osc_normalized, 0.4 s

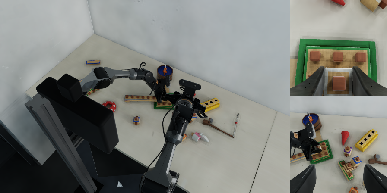R 257 -230 372, 74 23 -63, 20 -97 -12, 58. L 447 -46 47, 26 -46 -85, -87 -49 0, 31. Camera -346 -411 1176, 51 33 -79, 53 -85 -1

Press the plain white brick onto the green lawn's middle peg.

[0.000, 0.000, 0.000, 0.000, 0.000, 0.000, -0.18, -0.010, 0.014, -0.025, 0.007, 0.014, 0.000, 0.06]
